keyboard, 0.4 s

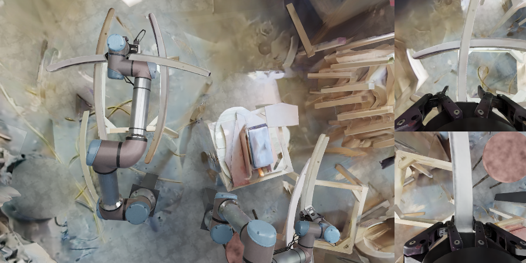R 716 1693 -614, 0 100 0, -100 0 1, 45. L -284 1693 276, -2 100 0, -3 0 -100, 79. Camera 2285, 5 100 -8, 100 -5 0

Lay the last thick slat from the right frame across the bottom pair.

R> s1 x41 L> r2
